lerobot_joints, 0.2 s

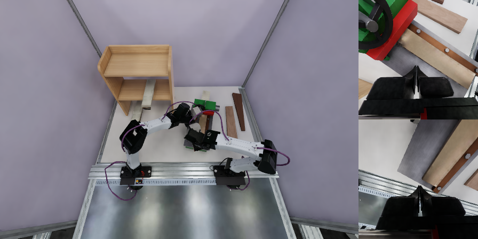R joints 66 74 57 -55 19 43, 133 -89 127, 44 15 -89, 33 -95 1, 0. L joints -47 107 73 -5 19 12, 305 -90 115, 27 -76 -58, -93 -36 4, 0. Camera -180 11 964, 52 1 -85, -1 -100 -1
{"right_j1.pos": 65.9, "right_j2.pos": 73.6, "right_j3.pos": 57.2, "right_j4.pos": -54.7, "right_j5.pos": 19.2, "right_j6.pos": 43.3, "right_grip.pos": 0, "left_j1.pos": -47.1, "left_j2.pos": 106.5, "left_j3.pos": 72.7, "left_j4.pos": -4.7, "left_j5.pos": 19.1, "left_j6.pos": 11.6, "left_grip.pos": 0}

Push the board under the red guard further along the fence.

{"right_j1.pos": 65.6, "right_j2.pos": 74.1, "right_j3.pos": 55.7, "right_j4.pos": -53.8, "right_j5.pos": 21.0, "right_j6.pos": 43.6, "right_grip.pos": 0, "left_j1.pos": -47.1, "left_j2.pos": 106.5, "left_j3.pos": 73.2, "left_j4.pos": -3.9, "left_j5.pos": 21.2, "left_j6.pos": 13.0, "left_grip.pos": 0}
